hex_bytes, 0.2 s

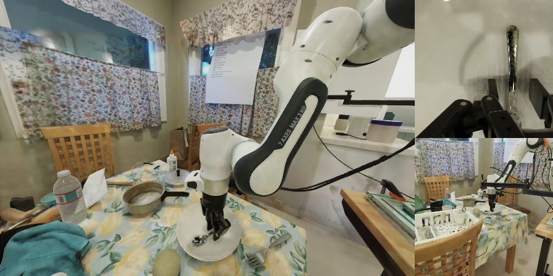R 35 413 338, 2 100 -1, 51 -2 -86, 36. Camera 434, 1 26 96, 100 -4 0

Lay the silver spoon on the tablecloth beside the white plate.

8027FC80E8077FC803A27
